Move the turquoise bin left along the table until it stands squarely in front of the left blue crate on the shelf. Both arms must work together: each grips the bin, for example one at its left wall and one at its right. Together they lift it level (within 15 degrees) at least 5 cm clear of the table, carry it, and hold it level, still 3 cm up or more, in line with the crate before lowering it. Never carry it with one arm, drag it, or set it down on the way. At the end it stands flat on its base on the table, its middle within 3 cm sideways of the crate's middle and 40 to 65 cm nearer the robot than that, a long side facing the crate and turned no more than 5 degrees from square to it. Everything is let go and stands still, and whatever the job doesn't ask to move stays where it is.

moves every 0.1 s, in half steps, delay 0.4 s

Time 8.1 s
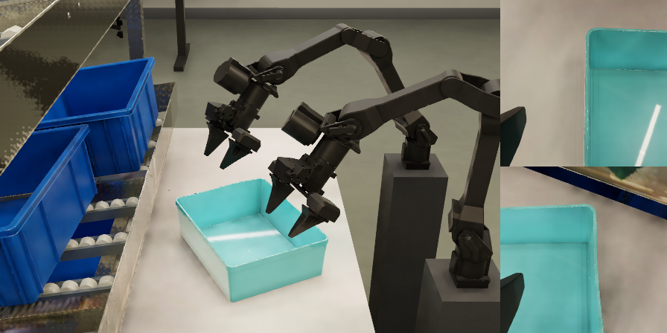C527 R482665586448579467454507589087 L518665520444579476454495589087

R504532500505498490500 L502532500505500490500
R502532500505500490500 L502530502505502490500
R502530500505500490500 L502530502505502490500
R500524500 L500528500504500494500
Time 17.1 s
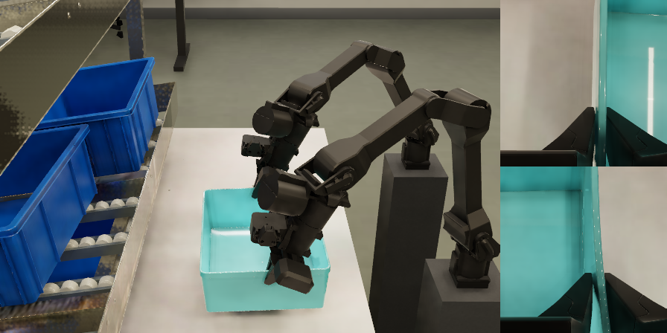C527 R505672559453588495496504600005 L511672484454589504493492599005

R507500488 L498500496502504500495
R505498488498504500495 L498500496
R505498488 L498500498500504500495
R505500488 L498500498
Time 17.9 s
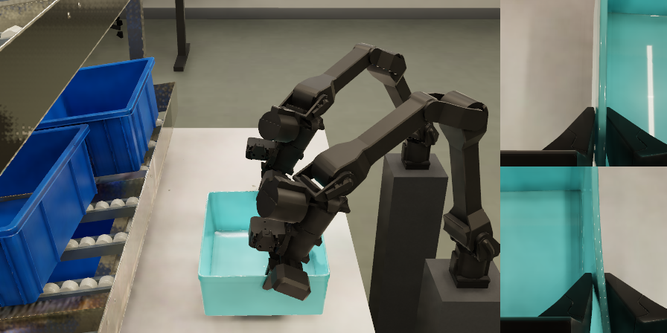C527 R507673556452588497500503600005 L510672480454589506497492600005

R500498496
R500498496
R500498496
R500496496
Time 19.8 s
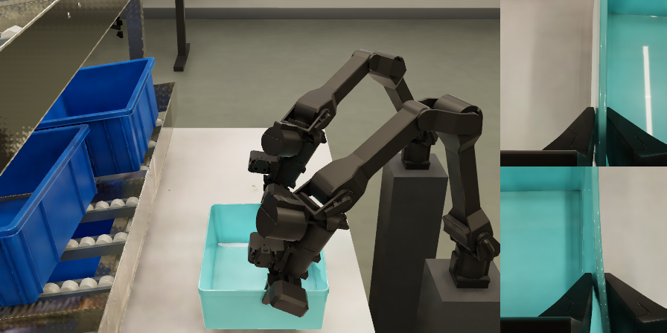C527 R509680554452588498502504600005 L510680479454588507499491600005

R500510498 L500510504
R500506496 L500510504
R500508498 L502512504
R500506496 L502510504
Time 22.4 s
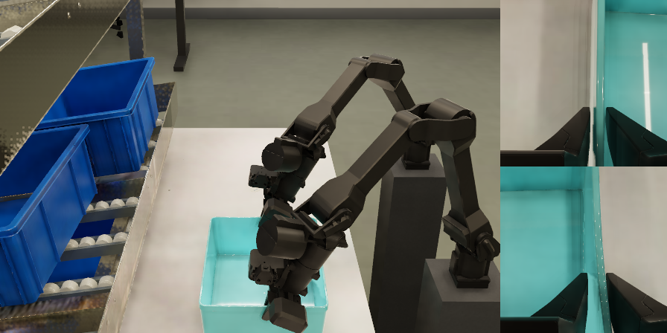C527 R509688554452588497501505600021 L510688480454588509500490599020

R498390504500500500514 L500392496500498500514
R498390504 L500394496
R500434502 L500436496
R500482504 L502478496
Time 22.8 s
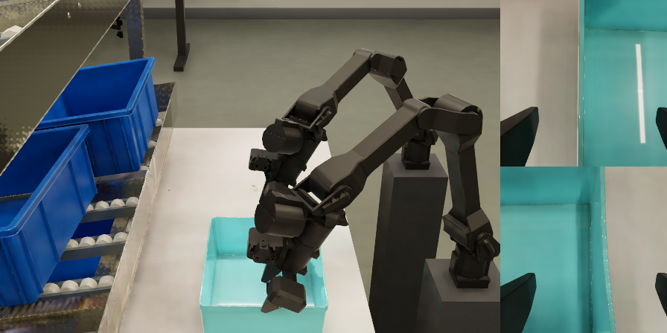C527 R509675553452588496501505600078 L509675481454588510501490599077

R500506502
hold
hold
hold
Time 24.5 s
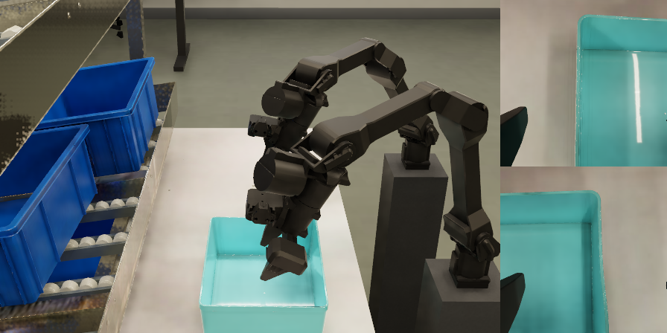C527 R508659553452588496501505600086 L509659480454588510501489599085

done
